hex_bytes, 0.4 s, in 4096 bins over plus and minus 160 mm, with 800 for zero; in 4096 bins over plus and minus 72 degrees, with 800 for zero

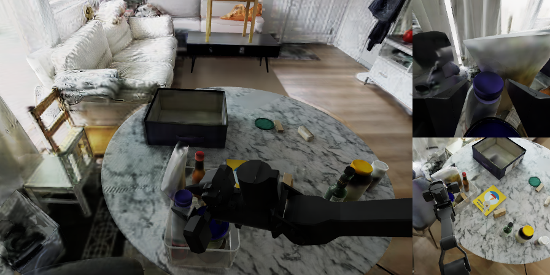R -32 430 320, -87 32 38, 40 0 92, 55. Camera 608, 3 62 78, 100 -4 0

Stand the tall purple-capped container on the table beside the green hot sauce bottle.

8217F17FF7FF7FF803C01
